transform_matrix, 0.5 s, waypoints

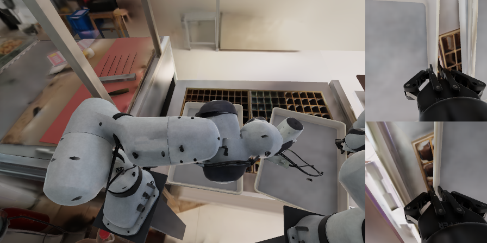R 525 -601 46, -2 -13 -99, 15 98 -13, 19. L 404 -193 46, 2 15 -99, 16 97 15, 24. Camera -118 -8 1012, 55 28 -79, 29 -95 -13
right matrix: -0.989 0.149 -0.019 0.525 0.151 0.980 -0.132 -0.601 -0.001 -0.134 -0.991 0.046; gripper: 0.019
left matrix: -0.986 0.164 0.024 0.404 0.166 0.975 0.151 -0.193 0.002 0.152 -0.988 0.046; gripper: 0.024

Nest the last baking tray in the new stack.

right matrix: -0.989 0.149 -0.022 0.525 0.151 0.981 -0.124 -0.601 0.003 -0.126 -0.992 0.046; gripper: 0.000
left matrix: -0.986 0.161 0.029 0.405 0.164 0.976 0.143 -0.193 -0.005 0.146 -0.989 0.046; gripper: 0.000
